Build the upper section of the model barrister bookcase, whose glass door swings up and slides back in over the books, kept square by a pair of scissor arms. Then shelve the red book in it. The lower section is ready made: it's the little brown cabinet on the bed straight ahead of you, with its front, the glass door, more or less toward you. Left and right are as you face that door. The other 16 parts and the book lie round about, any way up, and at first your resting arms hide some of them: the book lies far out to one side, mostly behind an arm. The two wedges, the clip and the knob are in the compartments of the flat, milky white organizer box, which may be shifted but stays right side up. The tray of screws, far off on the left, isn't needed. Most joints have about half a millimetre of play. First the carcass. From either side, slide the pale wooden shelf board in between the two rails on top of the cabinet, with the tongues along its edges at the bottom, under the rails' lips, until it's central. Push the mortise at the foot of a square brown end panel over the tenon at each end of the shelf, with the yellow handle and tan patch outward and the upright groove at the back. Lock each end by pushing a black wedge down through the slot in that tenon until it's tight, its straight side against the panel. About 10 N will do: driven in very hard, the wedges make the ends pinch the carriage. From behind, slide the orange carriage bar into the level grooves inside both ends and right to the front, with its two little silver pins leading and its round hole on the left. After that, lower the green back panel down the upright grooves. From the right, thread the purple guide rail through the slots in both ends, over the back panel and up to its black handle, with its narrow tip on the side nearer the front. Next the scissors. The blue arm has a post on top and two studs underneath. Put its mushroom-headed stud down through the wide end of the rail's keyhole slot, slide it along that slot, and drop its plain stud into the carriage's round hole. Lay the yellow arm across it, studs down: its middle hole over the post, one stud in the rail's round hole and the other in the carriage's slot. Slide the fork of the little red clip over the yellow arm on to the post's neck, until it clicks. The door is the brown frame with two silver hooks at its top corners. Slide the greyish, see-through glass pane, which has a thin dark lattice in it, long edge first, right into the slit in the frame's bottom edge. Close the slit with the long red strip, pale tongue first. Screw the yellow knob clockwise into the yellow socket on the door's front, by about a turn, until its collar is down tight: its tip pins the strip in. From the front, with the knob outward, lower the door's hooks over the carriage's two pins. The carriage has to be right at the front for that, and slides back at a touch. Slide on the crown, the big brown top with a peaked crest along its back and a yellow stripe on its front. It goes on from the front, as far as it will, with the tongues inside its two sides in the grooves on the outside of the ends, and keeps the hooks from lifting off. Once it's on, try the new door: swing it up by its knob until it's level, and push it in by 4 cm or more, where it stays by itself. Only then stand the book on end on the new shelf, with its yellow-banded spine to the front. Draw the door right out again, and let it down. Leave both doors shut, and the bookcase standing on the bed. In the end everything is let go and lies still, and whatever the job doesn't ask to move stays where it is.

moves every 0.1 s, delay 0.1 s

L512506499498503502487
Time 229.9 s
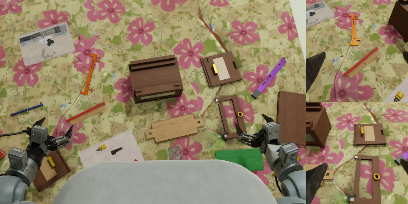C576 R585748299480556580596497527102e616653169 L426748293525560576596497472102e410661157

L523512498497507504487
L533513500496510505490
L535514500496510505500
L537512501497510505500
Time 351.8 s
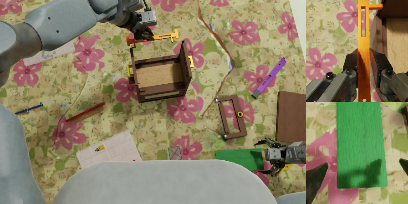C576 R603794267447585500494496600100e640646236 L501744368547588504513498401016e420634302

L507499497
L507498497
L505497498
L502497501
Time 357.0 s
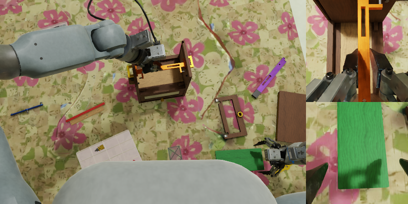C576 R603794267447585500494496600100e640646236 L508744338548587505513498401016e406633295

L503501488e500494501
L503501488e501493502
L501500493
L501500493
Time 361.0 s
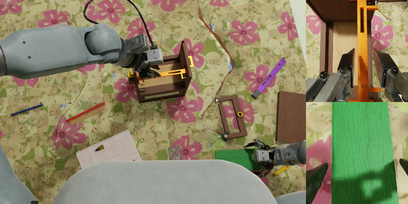C576 R596803266446584500494496600100e636654238 L506738332549587504513497401025e403624294

R503501499
R503501499
R503501499
R503500500
R503500500
R503501500
R503501500
R503500500
R502500500
R502500500
R502500500
R502500500500500500460
R502500500500500500460
R502501500500500500460
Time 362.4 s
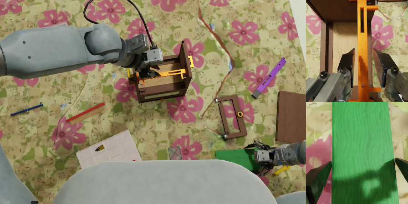C576 R597803266446584500494496600089e636655238 L506738332549587504513497401025e403624294

R502501500500501499460
R502501500500501499460
R502500500500500500460
R502490500 L494493496498498497500
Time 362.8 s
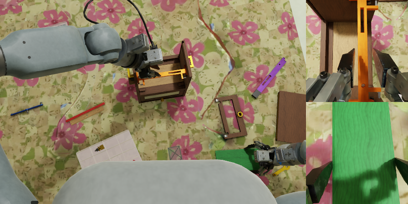C576 R597803266446584500494496600088e637654238 L506738332549587504513497401025e402624294

R502479500 L489487493496497494500
R496470502503499501490 L482483485494495492500
R488466505506497502490 L481482478492494491500
R488475505505498502490 L486488482494496494500
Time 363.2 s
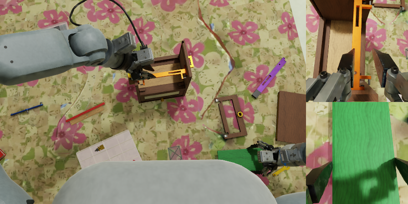C576 R597795266446584501493494600088e640647236 L501733328556583501518489402025e395623288

R482478507506498503490 L489491484495497494500
R477477509508497503490 L489490479493497493500
R473474509508497503490 L483492477492495493500
R481483505505498502490 L491496484495497496500
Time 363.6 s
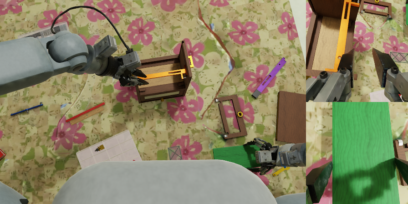C576 R590785268443582507489484598088e642640233 L495728321564577498523479405025e386623279

R480484506505498502490 L490497482495498496500
R476481508507497502490 L489494478493498494500
R470477510508497503490 L484495475491496493500
R480485506505498502490 L491498483494497496500e488507482
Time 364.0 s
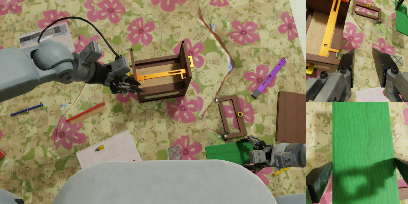C576 R581778271440579512486475596088e643636232 L491725313570571495525469408025e380623271

R480486506505498502490 L491499482494498496500e489507482
R475483509508498502490 L491495477493498493500
R468479510509497502490 L486496475491496493500
R479486505505498502490 L491499482494498496500
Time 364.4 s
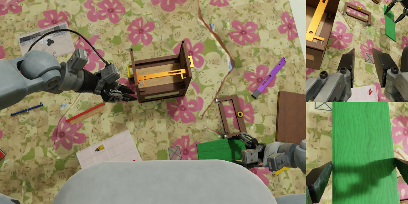C576 R571772274438576518484465592088e643633231 L486723305576565492526459413025e375625263

R479486506505498502490 L494500481494499496500
R475485509507497501490 L494499475492498495500
R466480510509497502490 L490502470490497495500
R478486507506498502490 L495502480494499496500
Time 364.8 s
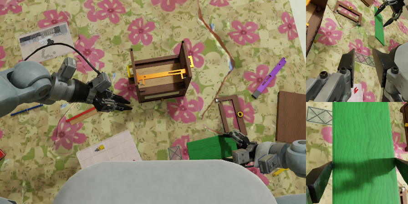C576 R561766276436573522481457588088e644633231 L483722297581558488525448418025e372626257

R478487506505498502490 L508508488496499497500e501511500
R474486510507498501490 L518513490496499498500e506515509
R465481511509497503490 L523517488496500498500
R476487507506498502490e499506496 L515510493
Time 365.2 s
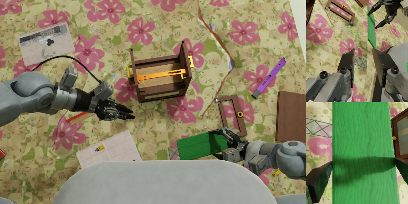C576 R552761279433569527479448583088e643634231 L487725292583554486524442422025e372629256

R478489507505499501490e499508495 L505505497
R473487508507498501490
R465482508508497502490
R477488506506499502490
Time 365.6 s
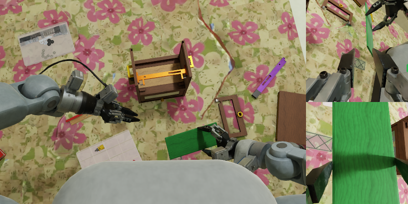C576 R541756281431566531478440577088e643637230 L490727290584553485524441423025e373631259

R477488507506499502490
R474488509507498500490
R465483510509497502490
R477488507506498502490
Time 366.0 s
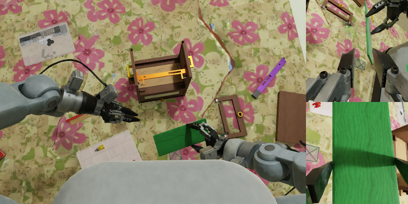C576 R531751284429561536477432570088e642641231 L490727290584553485524441423025e373631259

R478489508505499501490
R473487511508499500490
R466484510508498501490
R478490506505498501490
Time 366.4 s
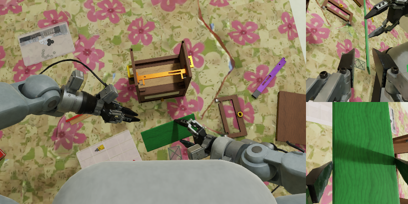C576 R521747287428556540476425562088e640647232 L490727290584553485524441423025e373631259

R483493505504498501490
R484495506505499500490
R484495505504499500490e494515498
R486495503503499500490
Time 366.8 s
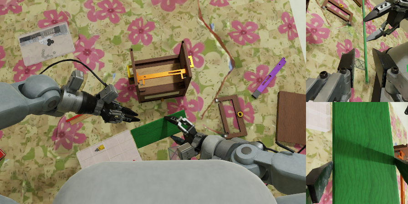C576 R513744290426553543476421556088e638653233 L490727290584553485524441423025e373631259

R490496504
R492497502502500500490
R493497503
R493498502502500500490
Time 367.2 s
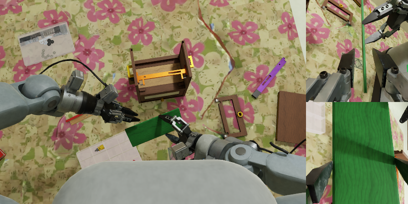C576 R509742291426551544476419553088e636656233 L490727290584553485524441423025e373631259

R493498501
R494498501501499500490
R495498501
R498499501
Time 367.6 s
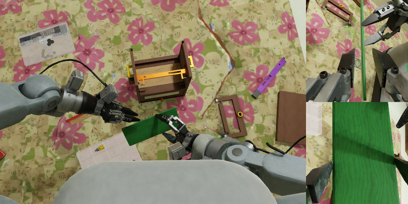C576 R506741291426550545476418551088e635658233 L490727290584553485524441423025e373631259

hold
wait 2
L507504499
L513508498
L514507497
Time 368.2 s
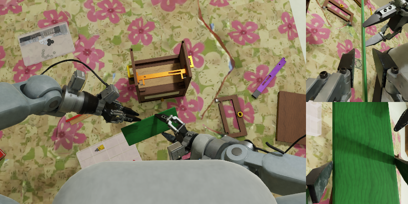C576 R506741291426550545475418551088e635658233 L492729291583553485524441423025e374632260

L510506498
L508505498
L507505498
L506504499
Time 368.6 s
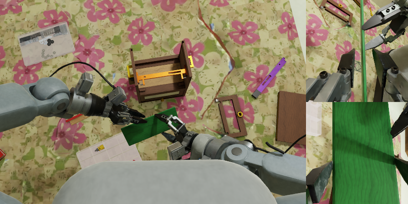C576 R506741291426550545475418551088e635658234 L496731290583553485524441423025e376634263

L506504499
L506504499
L506503499
L504502499
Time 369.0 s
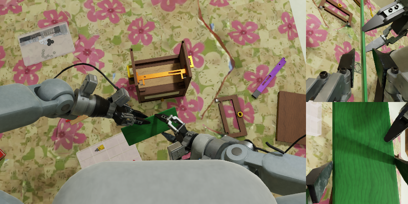C576 R506741291426550545475418551088e635658234 L498733289583553485524441423025e377635265

hold
hold
L500500500499500500475
L500500500499500500475
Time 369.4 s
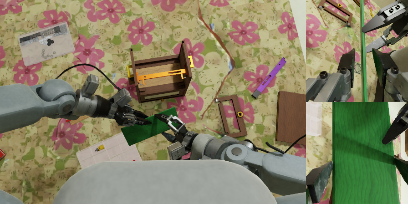C576 R506741291426550545475418551088e635658234 L499733289584553485524441423020e378636266

L499500500499500500485
hold
hold
hold
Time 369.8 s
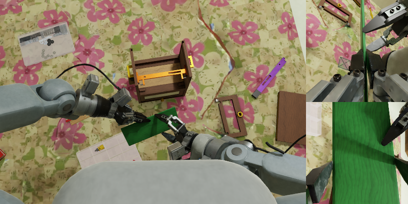C576 R506741291426550545475418551088e635658234 L499733289584553485524440423005e378636266

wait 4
R500501500501500500514
R500501500501500500514
R500501500500500500512
hold
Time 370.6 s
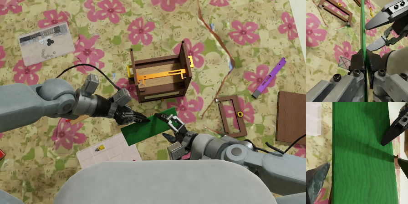C576 R506741291426550545475417550098e635658233 L499733289583553485524440424005e378636266

hold
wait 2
R509494494 L503490508504501501496
R517487488 L505480516507501502496
R521483486 L507474525509502502496
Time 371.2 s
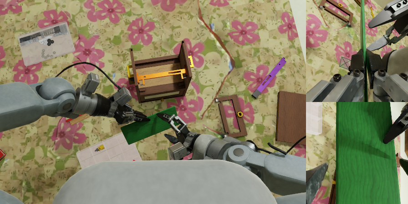C576 R509740290426550545475417550100e637655233 L499731291583554486524443422005e378635266

R519483487501499502500 L507476529509502502496
R521484489501498502500 L507478532509502502496
R513491493 L505486519505502501496
R517493502501497502500 L504488521506501502496e502500503
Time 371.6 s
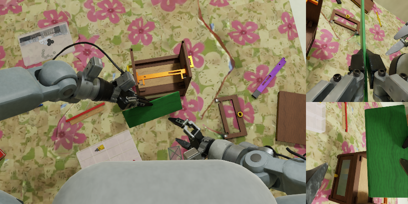C576 R517734286425549544475417550100e641643230 L501723301581558490524452415005e378631268

R525490507502496504500 L504487528507502503496e504500505
R539494514504497501500 L507482535509502503496
R526496510503498501500 L505488524506501502496
R525498512502497501500 L504490525506502502496
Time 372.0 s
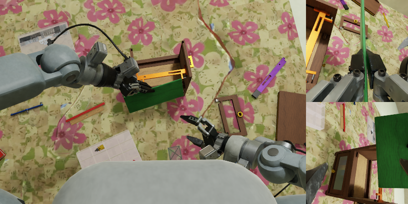C576 R526731288420544541476415546100e644633229 L502718311578562493523461411005e380630271

R528496514502496503500 L503490531507502503496
R537497521504497502500 L505486539509502503496
R526499515503498501500 L503490526506502503496
R525499515503498501500 L503492526505502503496
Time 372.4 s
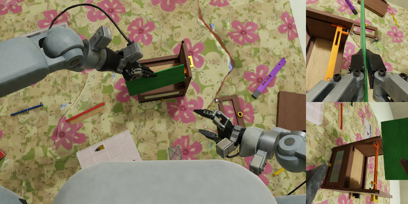C576 R537730293416540538477413543100e644629229 L503715322575566497522471407005e383628276

R528497517503496502500 L503492532507502503496e511501512
R536499522503496501500 L504490539509502504496e513501514
R526499517503498501500 L503494526505501502496
R525500517503498501500 L504496525505502502496
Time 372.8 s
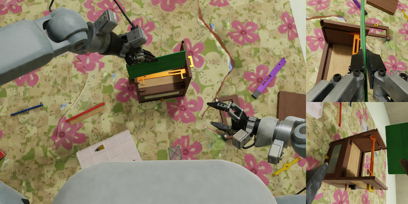C576 R547729299413536534478411539100e644628229 L504712334572570500520480404005e387627280

R526499517502496503500 L503497533507503504496
R532499523503497503500 L504495537507503504496
R525500518503499501500 L502497528505501502496
R520500515503499501500 L500503522504501502496
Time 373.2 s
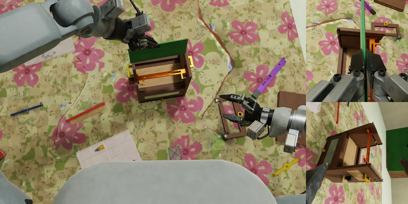C576 R556729305410532530479409535100e644631230 L505711345569573503516489402005e393626286

R516498512502498502500 L500507519504502503496
R517499514502499501500 L501508517504501503496
R514499511502499501500 L500506514503501502496
R511499509 L500505511502501501496
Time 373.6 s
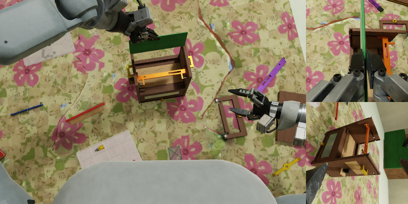C576 R562729309409530529480408533100e643634231 L505713352566575505515494401005e396625289

R509499507501499501500 L500505509502501501496
R507499507 L500505507
R507499507 L501505505501500501496
R506498506501500501500 L501505506502500501496
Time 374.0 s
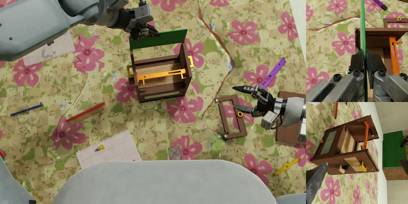C576 R566729312408528528481407532100e643636232 L505715356565575507514497401005e399626291

R506498505 L501505506502501501496
R505499504501499501500 L500504505
R503500502 L500503502
L500502500e500505499
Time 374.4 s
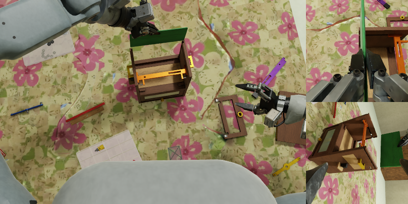C576 R568729313408527527482407531100e643636234 L505716358565576508513499401005e400626292

L500502499
hold
hold
hold
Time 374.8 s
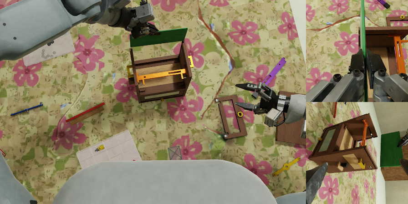C576 R568729314408527527482407531100e643636235 L506716358565576508513499401005e400627292

hold
L499504500
L499508500
L499509500
L499508500
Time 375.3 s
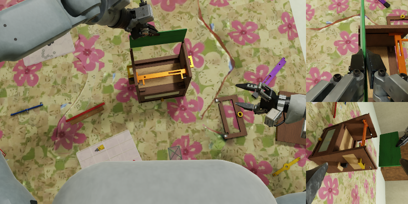C576 R568729314408527527482407530100e643636235 L505718358565576507513499401005e400628292

L501507500
L502507500
L503505500
L502503501
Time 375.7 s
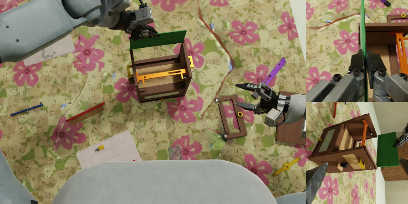C576 R568729314408527527482407530100e643636235 L505720358565576507513499401005e400629292

L501503500
L500504500500500498496
L499505500500500497496
L497505500500499497496
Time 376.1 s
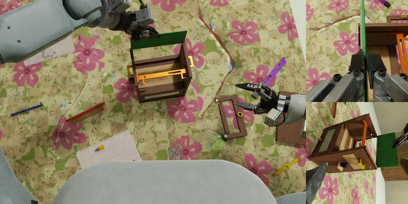C576 R568729314408527527482407530100e643636235 L505721358566575508512499401005e400630292

L498504500
L498505500500500498496
L499504500
L499503500
